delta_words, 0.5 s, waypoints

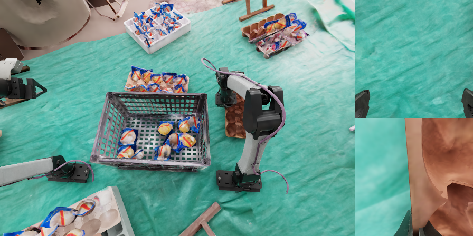R 248 761 384, 22 98 -4, 97 -22 -10, 3. L -567 478 320, 2 88 48, 100 -1 -4, 90. Camera 788, -2 92 38, 100 2 0

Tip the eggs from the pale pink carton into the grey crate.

R right 4 near 1 tipright 1 close 3 L right 0
